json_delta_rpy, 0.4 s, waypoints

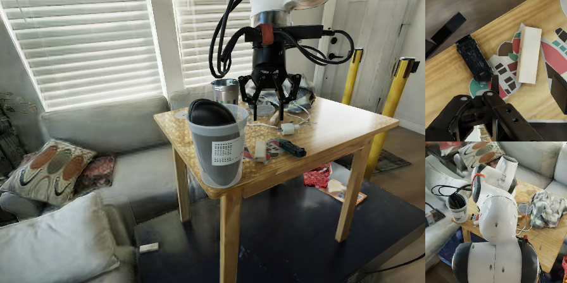R 464 198 80, -24 26 -94, 70 71 2, 56. Camera 163 590 284, 70 -53 -48, -63 -78 -7

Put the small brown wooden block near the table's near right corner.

{"arm": {"position": {"x": 1.0, "y": 22.6, "z": -27.1}, "rotation": {"roll": 2.6, "pitch": 3.9, "yaw": -6.7}}}
